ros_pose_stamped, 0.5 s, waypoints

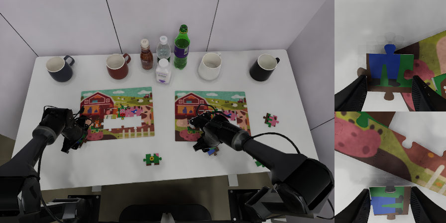R 216 -177 34, 3 -9 -100, 44 -89 9, 43. L 243 320 35, -2 6 -100, 93 -36 -4, 49. Camera 11 -3 848, 39 -2 -92, -3 -100 1
right_pose: {position: {x: 0.2155, y: -0.1774, z: 0.0345}, orientation: {x: 0.973, y: 0.226, z: 0.004, w: 0.047}}
right_gripper: {position: 0.0431}
left_pose: {position: {x: 0.2435, y: 0.3199, z: 0.0347}, orientation: {x: -0.826, y: -0.563, z: -0.006, w: 0.031}}
left_gripper: {position: 0.0491}

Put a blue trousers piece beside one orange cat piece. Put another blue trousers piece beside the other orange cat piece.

right_pose: {position: {x: 0.2523, y: -0.1952, z: 0.0424}, orientation: {x: 0.961, y: -0.278, z: 0.000, w: 0.017}}
right_gripper: {position: 0.0321}
left_pose: {position: {x: 0.2784, y: 0.2512, z: 0.0418}, orientation: {x: -0.970, y: -0.243, z: 0.005, w: 0.017}}
left_gripper: {position: 0.0382}
